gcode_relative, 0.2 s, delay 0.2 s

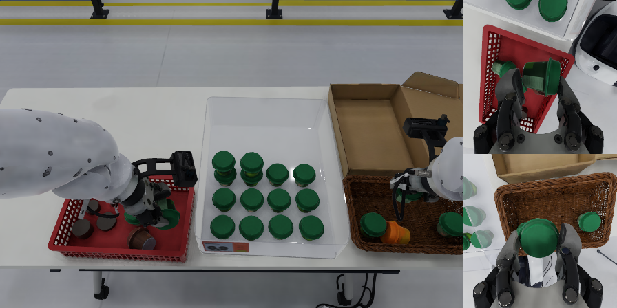R 497 -340 169, 41 -5 -91, -12 -99 0, 60. L 445 175 152, 11 -30 -95, -96 -28 -3, 52. Camera 153 18 773, 57 2 -82, 1 -100 -2

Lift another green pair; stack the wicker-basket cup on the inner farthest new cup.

T1 G91 G1 X8.4 Y19.6 Z7.2 A-0.2 B0.1 C4.4 S48.9
T2 G91 G1 X0.9 Y-2.8 Z11.3 A-2.4 B0.6 C4.0 S42.0
